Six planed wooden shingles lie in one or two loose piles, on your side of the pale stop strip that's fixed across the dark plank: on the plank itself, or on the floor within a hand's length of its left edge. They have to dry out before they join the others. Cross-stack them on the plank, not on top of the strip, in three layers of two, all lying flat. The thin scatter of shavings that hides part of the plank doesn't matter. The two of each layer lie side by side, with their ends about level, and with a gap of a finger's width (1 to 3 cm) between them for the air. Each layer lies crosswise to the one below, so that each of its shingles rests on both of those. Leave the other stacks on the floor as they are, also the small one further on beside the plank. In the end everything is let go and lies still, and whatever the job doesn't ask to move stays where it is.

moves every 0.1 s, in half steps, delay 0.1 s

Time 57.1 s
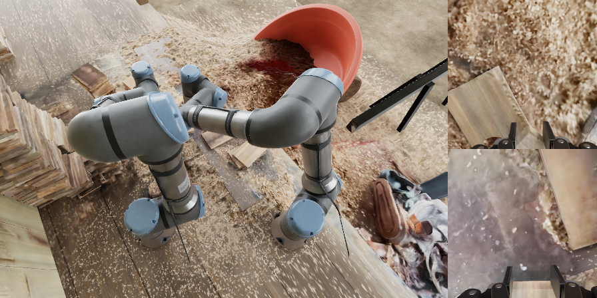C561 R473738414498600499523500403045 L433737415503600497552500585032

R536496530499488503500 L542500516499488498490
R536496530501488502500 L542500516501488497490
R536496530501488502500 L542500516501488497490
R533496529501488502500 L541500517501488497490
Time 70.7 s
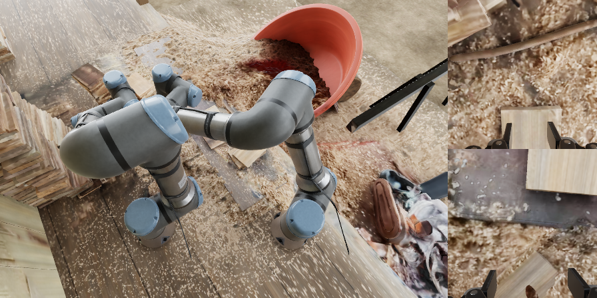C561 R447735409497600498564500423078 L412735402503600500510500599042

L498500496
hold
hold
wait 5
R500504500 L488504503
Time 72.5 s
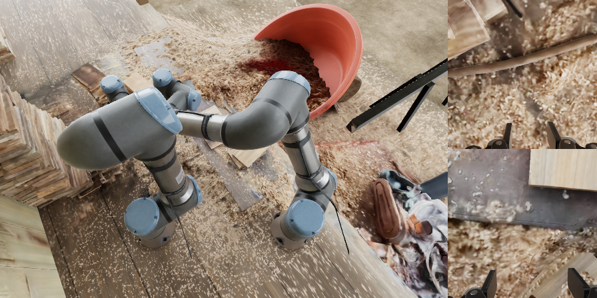C561 R446741409497600498563500423078 L407741402503600500509499600042

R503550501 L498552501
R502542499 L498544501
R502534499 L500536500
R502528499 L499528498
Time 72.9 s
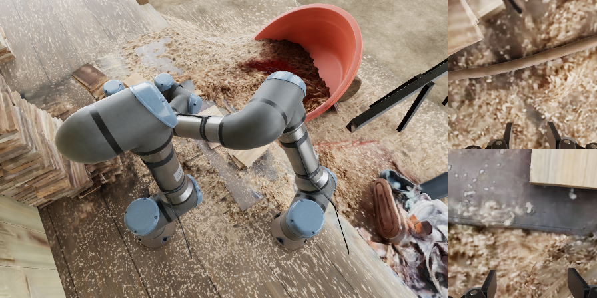C561 R446747409497600498563500423078 L406747402503600500509499600042

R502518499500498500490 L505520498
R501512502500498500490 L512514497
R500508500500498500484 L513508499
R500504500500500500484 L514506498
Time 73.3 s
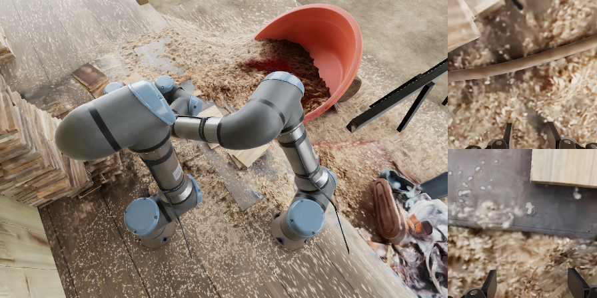C561 R446749409497600498564500423075 L407749402503600500509499600042

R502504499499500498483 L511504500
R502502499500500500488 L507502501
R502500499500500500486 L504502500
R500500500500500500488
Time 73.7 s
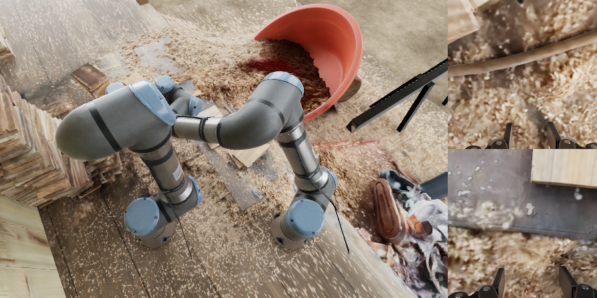C561 R446750409497600498564500423058 L408750402503600500509499600042

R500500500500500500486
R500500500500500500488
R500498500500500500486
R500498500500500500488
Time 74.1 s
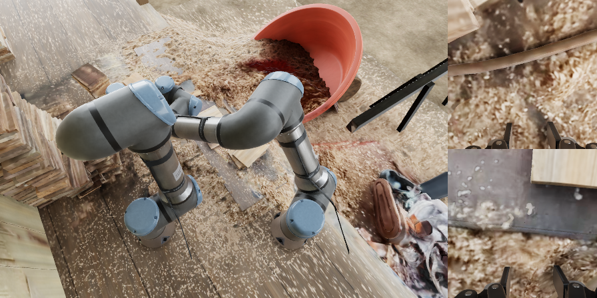C561 R446750409497600498564500423046 L408750402503600500509499600042

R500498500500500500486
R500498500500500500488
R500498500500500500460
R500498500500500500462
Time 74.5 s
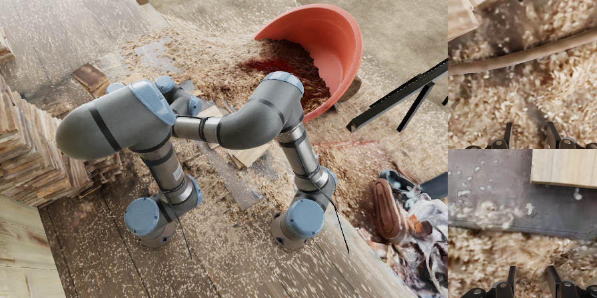C561 R446750409498600498564500423034 L408750402503600500509500600042

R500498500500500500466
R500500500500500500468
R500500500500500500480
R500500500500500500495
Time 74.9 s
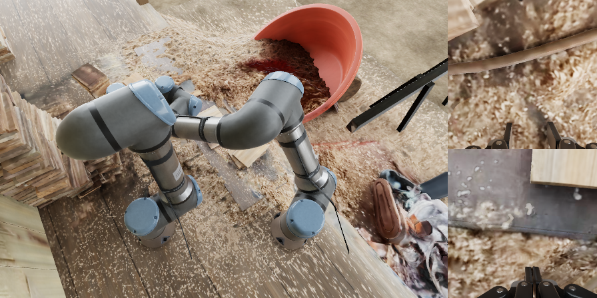C561 R447750409498600498564500423000 L408750402503600500509500600042

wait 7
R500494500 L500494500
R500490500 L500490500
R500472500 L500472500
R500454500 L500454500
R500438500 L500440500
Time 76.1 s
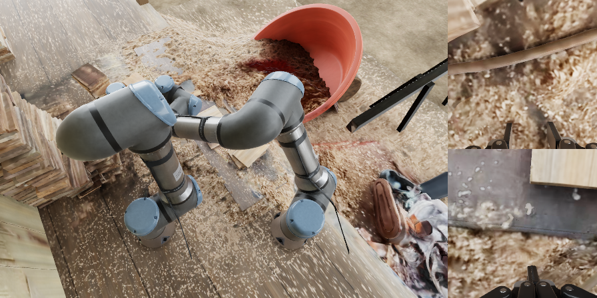C561 R447748409498600498564500423000 L408748402503600500509500600042

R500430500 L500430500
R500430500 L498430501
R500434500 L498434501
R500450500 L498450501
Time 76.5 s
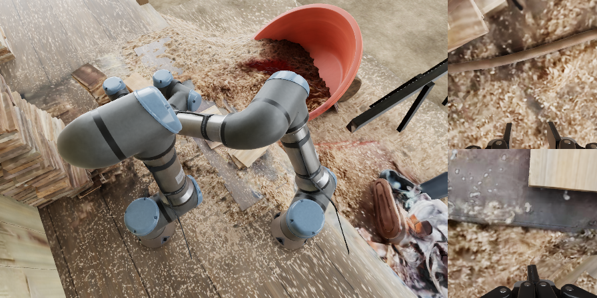C561 R447740409498600498564500423000 L408740402503600500509500600042

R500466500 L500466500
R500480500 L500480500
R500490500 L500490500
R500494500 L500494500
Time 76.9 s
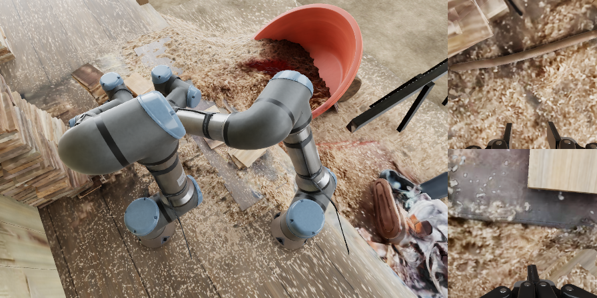C561 R447736409498600498564500423000 L408737402503600500509500600042

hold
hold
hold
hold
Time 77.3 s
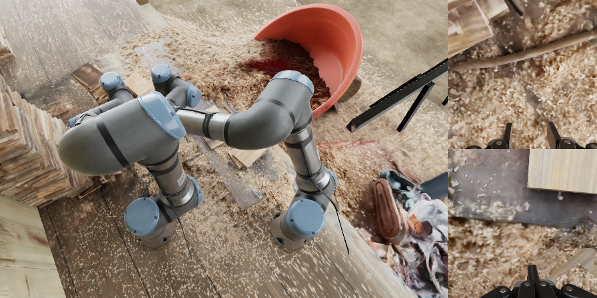C561 R447736409498600498564500423000 L408736402503600500509500600042

hold
R508500494500500500540 L509498496
R516500486500500500540 L519498489
R523498479500500500540 L529498481
R528498474500500500540 L537498475
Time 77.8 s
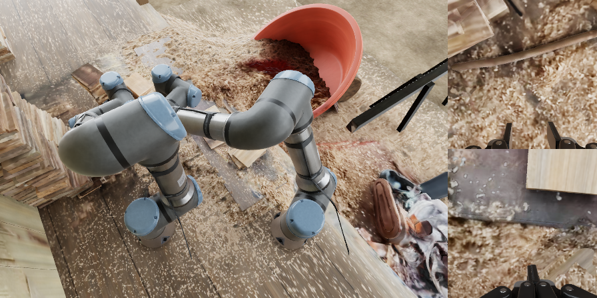C561 R448735408498600498564500423011 L409736401503600500509499600042

R531498473500500500540 L542498472
R533498472500502500540 L542498472
R533498472500502500538 L542498472499502498500
R531498473500502500537 L540498473
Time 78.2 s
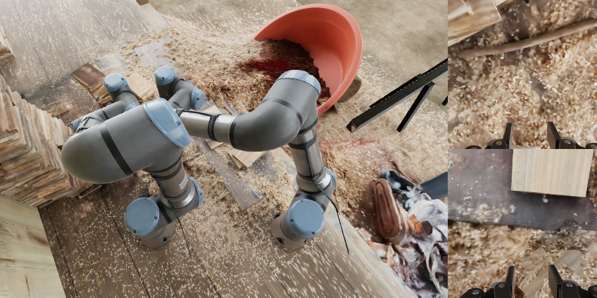C561 R451735405498600498563500423048 L414735398503600500509499600042

R525498478500502500530 L533498476
R523498479500500500517 L532500479
R522500481 L529500481
R522500481 L529502481
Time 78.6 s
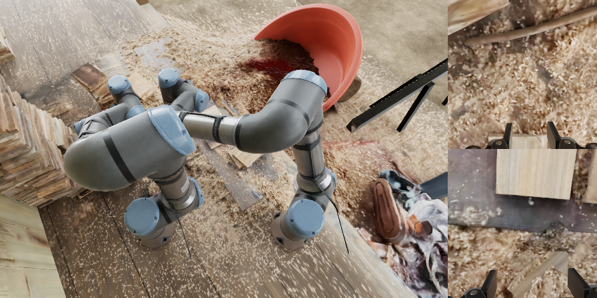C561 R454735402497600498563500422078 L418735396504600500510499599042

R521502484 L527502481
R519502485 L525502482
R518502485 L523502483
R517502488 L520502486
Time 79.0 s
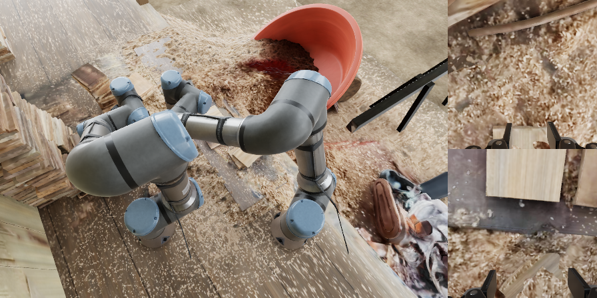C561 R457735401497600498563500423078 L421734394504600500510499599042

R515502489 L518502487
R515502489 L517502488
R513502490 L517504488
R511502491 L515504489
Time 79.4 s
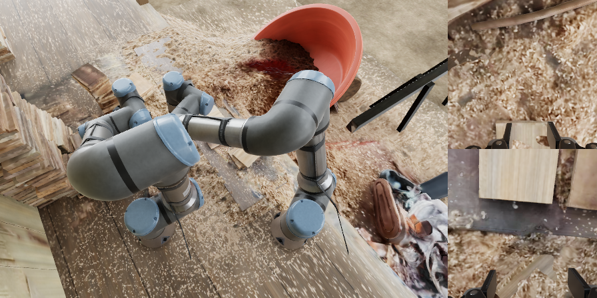C561 R458735399497600498563500423078 L422734393504600500510499599042

R509502491 L514504492
R510502493 L514502492
R508502494 L512502492
R508500494 L510502493498502501500
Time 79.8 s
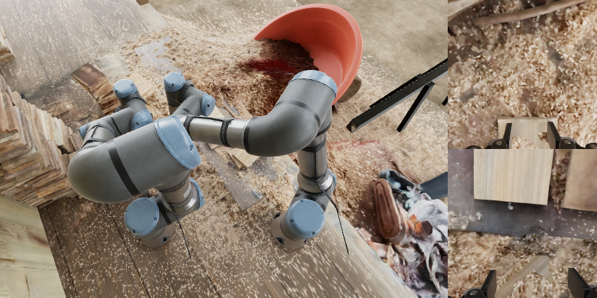C561 R460735398497600498563500423078 L424734392504600500510499599042

R508500494 L510502493
R506500495500502500500 L510502493
R506502495 L509502491
R506502495 L509504491
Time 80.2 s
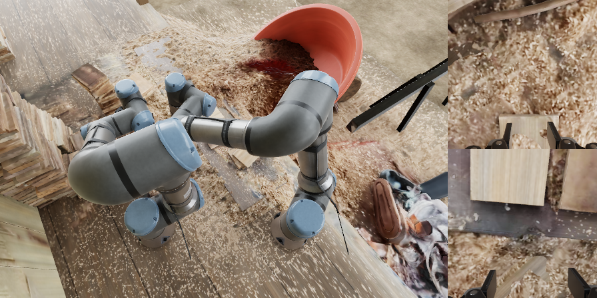C561 R460734398497600498563500422078 L425734391503600500511500599042

R506502495 L509504491
R506502495 L509504491
R506502495 L508502494
R506502495 L508502494
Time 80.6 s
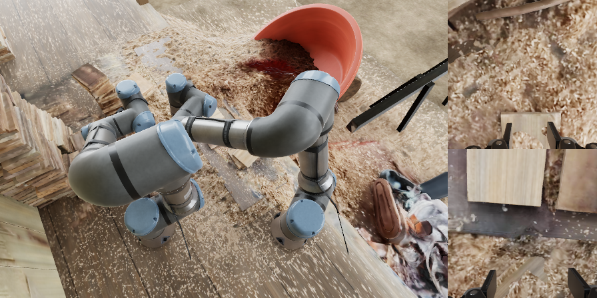C561 R461734397497600498563500422078 L426734390503600500511500599042

R506502495 L508502494
R505502496 L506502495
R503502497 L505502496
L503504497
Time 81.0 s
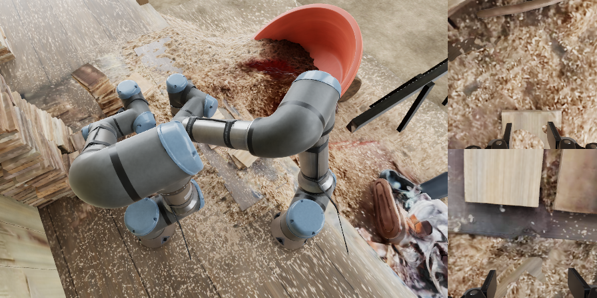C561 R462734397497600498563500422078 L426734390503600500511500599042

L503504497
L501504497
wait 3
R503504501 L491506500
R503508501 L478510501
R504518500 L474520501
R504528500 L472530502
R504534500 L476534500
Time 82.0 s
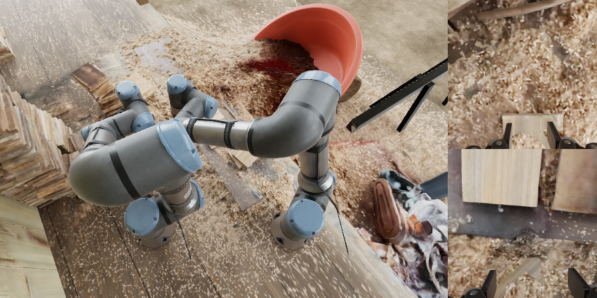C561 R462736396497600498563500422078 L424736390503600499511500599042

R503542501 L483540501
R502546499 L489544500
R502548499 L493546499
R502550499 L496548500
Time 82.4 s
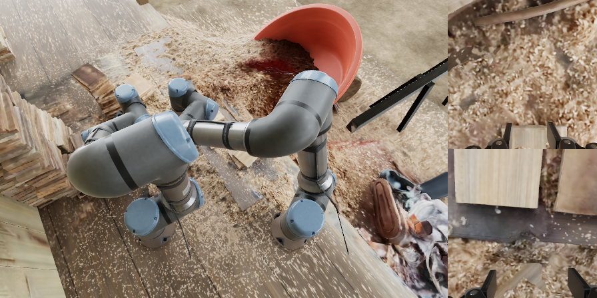C561 R462740396497600498563500422078 L422741390503600499511500599042

R502552499 L496550500
R503552501 L497550499
R501544502 L497542499
R501536502 L497534499
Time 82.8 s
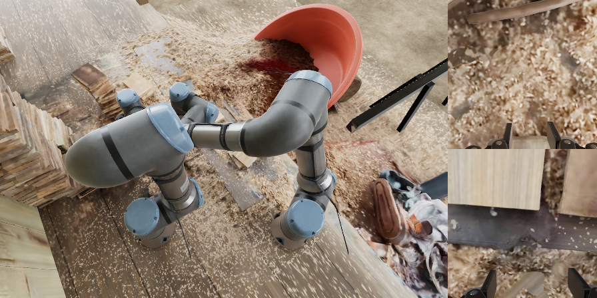C561 R462746396497600498563500422078 L422746390503600499511500599042

R500530500 L499528498
R502522499500500500490 L504518498
R502514499500500500490 L508512499
R502510499500500500484 L510508498
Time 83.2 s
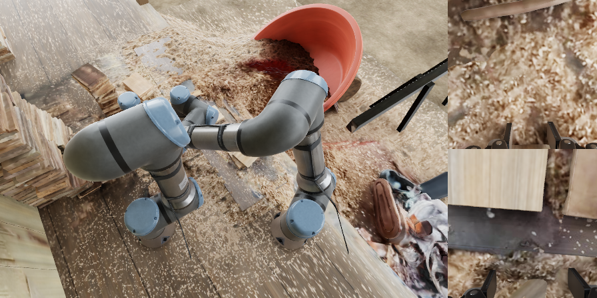C561 R462749396497600498563500422078 L422749390503600499511500599042

R503506501500500500484 L511504500
R501504502499500498484 L508502499
R501504502499500498488 L506502499
R500502500499500498486
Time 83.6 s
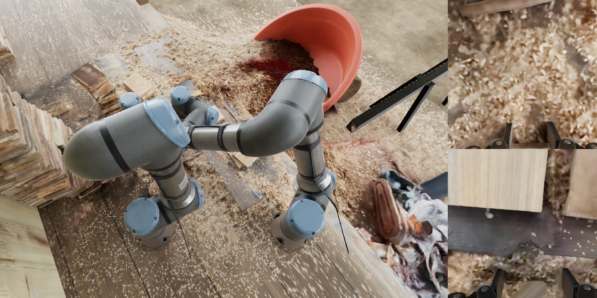C561 R462749396497600498563500422062 L423750390503600499511500599042

R500502500500500500488
R500502500500500500486
R500502500500500500488
R500502500500500500486
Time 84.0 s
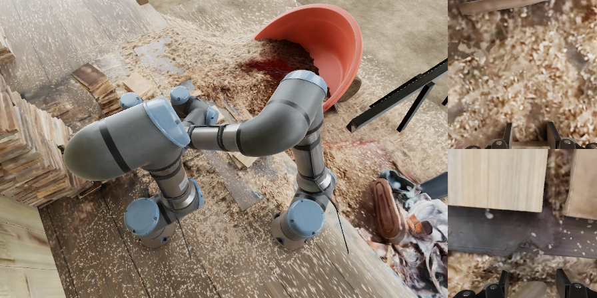C561 R462749396497600498563500422050 L423750390503600499511500599042

R500500500500500500487
R500500500500500500485
R498500501500500500487
R498500501500500500460
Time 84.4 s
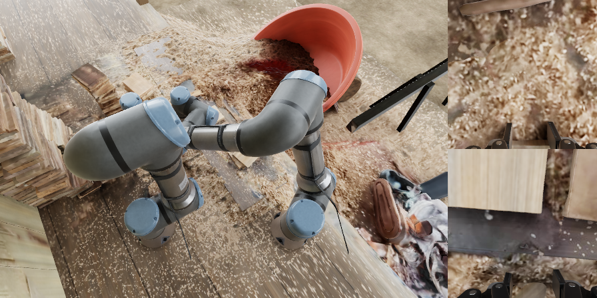C561 R463749396497600498563500422044 L423750390503600499511500599042

R498500501500500500460
R497500499498500501460
hold
hold
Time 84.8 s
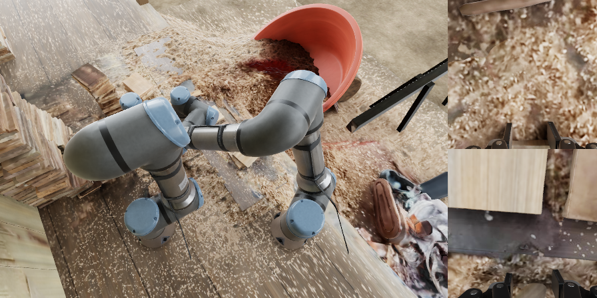C561 R463749397498600498562500422042 L423750390503600499511500599042

hold
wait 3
R496494500 L502496499
R496490500 L502492499
R496472500 L502474499
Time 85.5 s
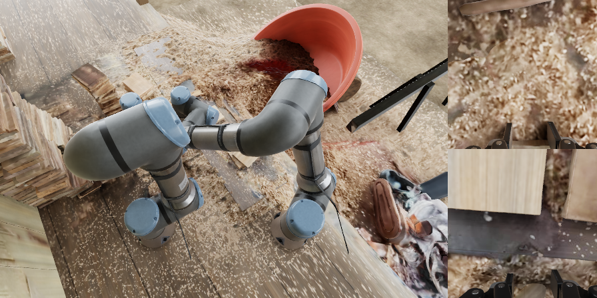C561 R463749396498600498562500422040 L423750390503600499511500599042

R496454500 L501454502
R494436501 L501438502
R494428501 L501430502
R494428501 L501430502
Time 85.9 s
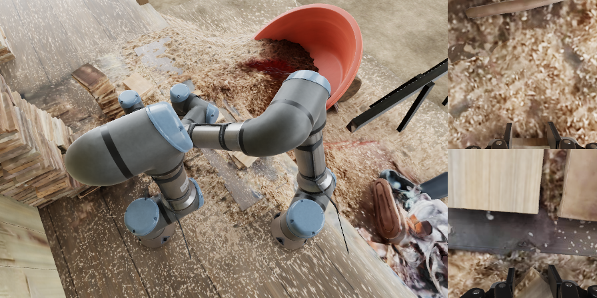C561 R463744396498600497562499422039 L423744390503600499511501599042

R496432500 L501434502
R496448500 L501450502
R496464500 L501466502
R496478500 L501480502
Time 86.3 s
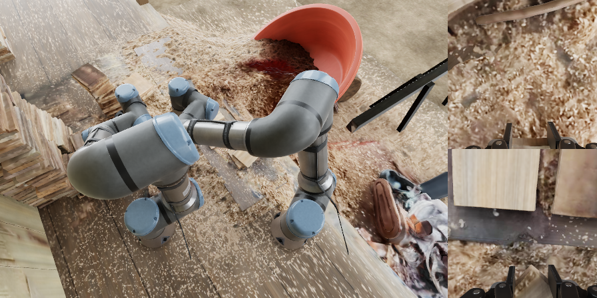C561 R463737396498600498562499422039 L423738390503600499511501599042

R496486500 L501488502
R494492501 L501492502
R494494501 L501496502
R494496501 L501496502
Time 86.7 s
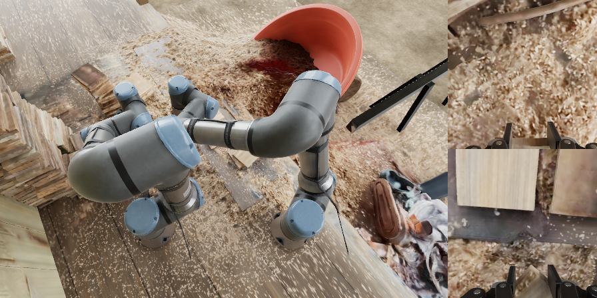C561 R463736396498600498562499422038 L423736390503600499511501599042

R494496501
R494496501
R504496500501506502490 L510498508502506499500
R513496501501510502490 L519498518502512499500
R522496501501516502490 L527498525502516499500
R529496502501520502490 L534498531502520499500
R532496503501522502490 L537498534499522498500
R528496503501518502490 L531498530499518498500
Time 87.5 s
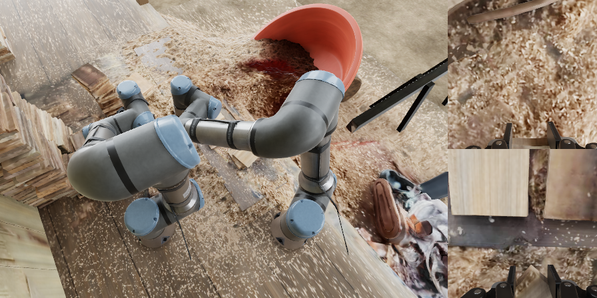C561 R466736396498600498557500418038 L426736393503600499518500598042

R528498503500518500490 L533498529499520498500
R527498501500518500490 L533498529500520500500
R528498503500520500490 L536498530502520499500
R529498502501520502490 L539500533502522499500
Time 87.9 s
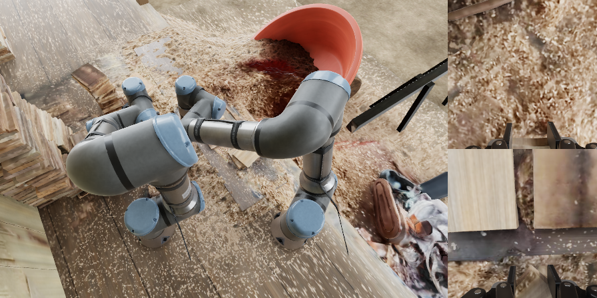C561 R470736397498600498550499414038 L430736396503600499525500597042

R530496504501522502490 L539500533502522499500
R526496504501520502490 L536500530499520498500
R526496504501520502490 L537500529499520498500
R526496504501520502490 L537500529499520498500
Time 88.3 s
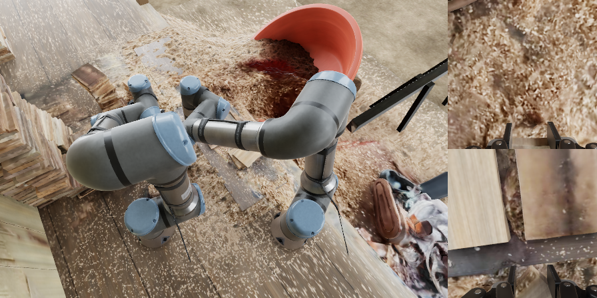C561 R474736397498600498542499409037 L434736400503600499534500594042

R528498503501520502490 L540500530499520498500
R528498503501520502490 L540500530500522500500
R529498502501522502490 L543500531500522500500
R528496503501520502490 L540500530500522500500
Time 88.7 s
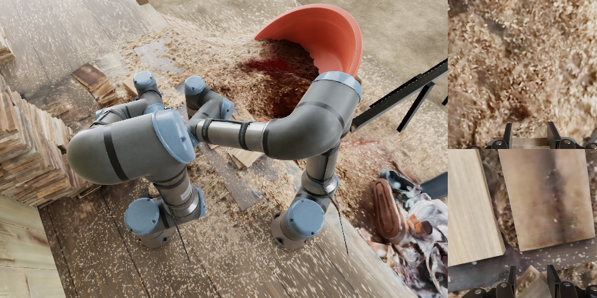C561 R478736397498600499535499406037 L438736403503600499541500591042

R526496504501520502490 L540498530500522500500
R526496504501520502490 L540500530499522498500
R526496504501520502490 L542500529499522498500
R526498504501522502490 L542500529499522498500
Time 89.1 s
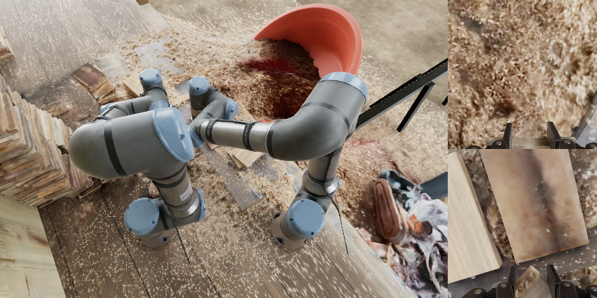C561 R482736397498600499527500404037 L442736407502600498549500587042

R526498504501522502490 L544500529499522498500
R526498504501520502490 L541500528499520498500
R524498505501520502490 L543500527499520498500
R524498505501520502490 L543500527499520498500
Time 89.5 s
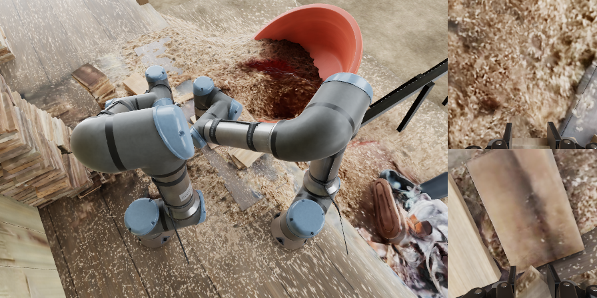C561 R486736397497600499518500402037 L447736410502600498557500582042

R524498505501520502490 L544500529500522500500
R524498505501522502490 L545500528500522500500
R524496505501522502490 L545500528500522500500
R523496503501522502490 L545500528499522498500
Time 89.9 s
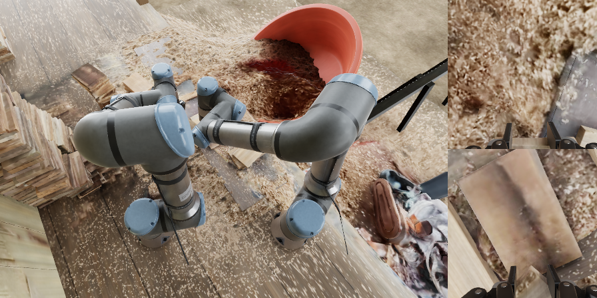C561 R489737397497600499511499401037 L451736413502600498563500578042

R523496503501520502490 L545502526499522498500
R522498505501520502490 L545502526499522498500
R522498505501520502490 L545502526499520498500
R522498505501520502490 L544502524499520498500
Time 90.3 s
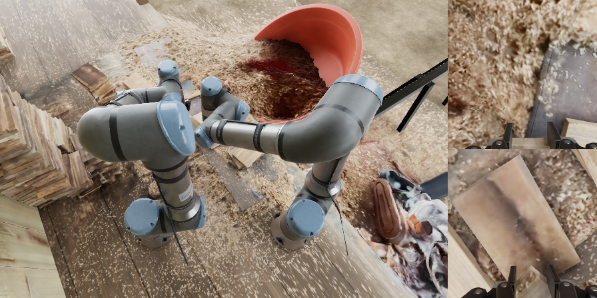C561 R492737397497600499501499400036 L456736417502600498570500571042

R520498504501518502490 L543502522499518498500
R518498505501518502490 L540502519499518498500
R515498504501516502490 L537502518499516498500
R511498504501514502490 L531502515499514498500
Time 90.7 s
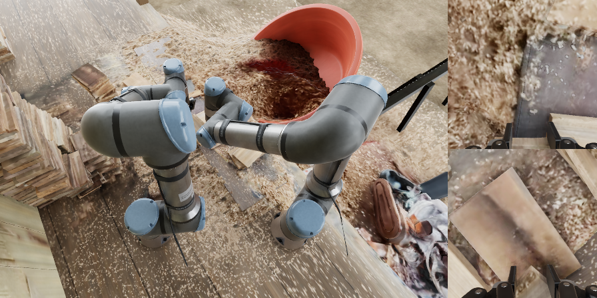C561 R495737397497600499493499400036 L461737420502600498575500566042

R509498505501512502490 L528502514500512500500
R509498505501510502490 L525502511500510500500
R507500506503510501490 L525502511500510500500
R507500506503508501490 L522502510500510500500
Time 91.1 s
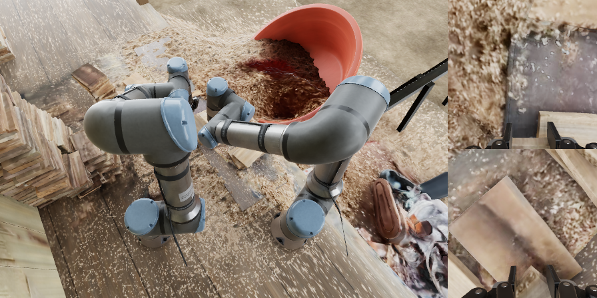C561 R497737397497600499488499401036 L464737422502600498578500562042

R505500506503508501490 L522502510499510498500
R504498505501508502490 L521502508499508498500
R504498505501508502490 L519502507499508498500
R504498505501506502490 L518504505499508498500
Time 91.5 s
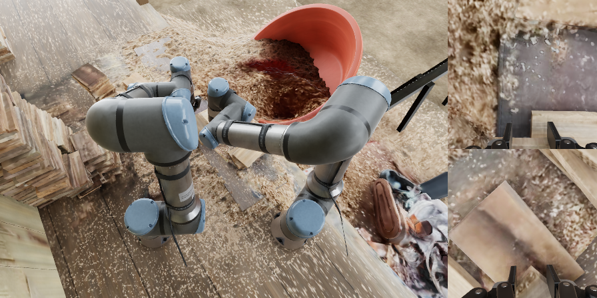C561 R498737398497600500485500401036 L466737423502600498581500559042

R502498504501506502490 L518504505499506498500
R502498504 L515502504499506498500
R502498504501504502490 L515502504
R500498504 L512502503499504498500
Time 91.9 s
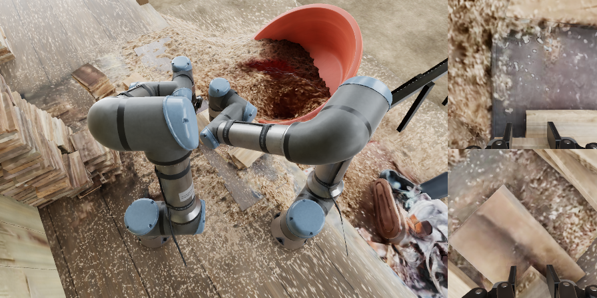C561 R499738398497600500483499402036 L467737424502600498582500557042

R500498504501504502490 L512502503497504499500
R500498504 L512502503498504501500
R500498504501504502490 L512502503498504501500
R500498504 L512502501500504500500
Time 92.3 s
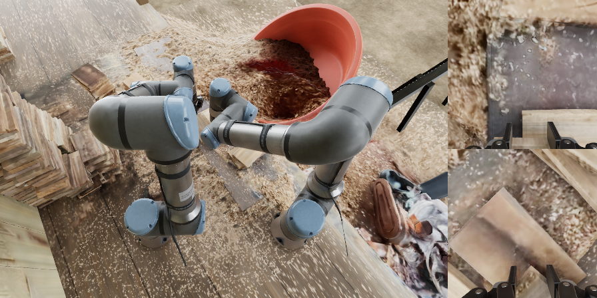C561 R500738398497600500481499402036 L468738424502600497583500556042

R500496504501504502490 L510502502
R500496504 L510500502499504498500
R497498503 L507502501
R497500503 L506504499
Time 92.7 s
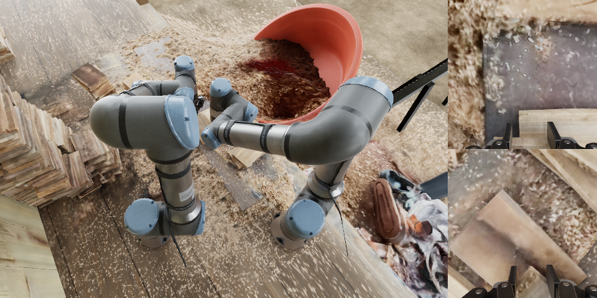C561 R500738398497600500480499402036 L469738425502600498583500555042

R497502503 L506506499
R497504503 L505506498
R495502504 L504506498
R495502504 L504504498
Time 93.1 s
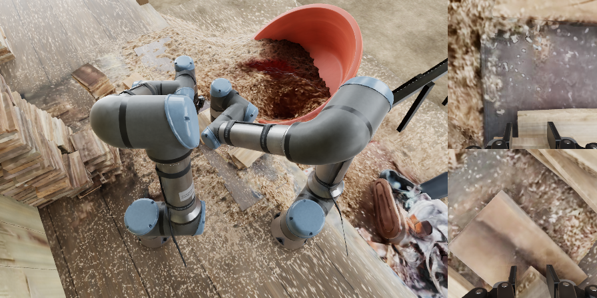C561 R500738398497600500480499402036 L469738425502600497584500555042

R495500504 L504504498
R495500504 L504502498
R497500503 L504502498
R497500503 L504502498
R497500503 L504502498
R495500504 L504500498
R497504503 L507506497
R501508502501502502490 L510510498
R501510502 L510512498
R499510503 L507512497
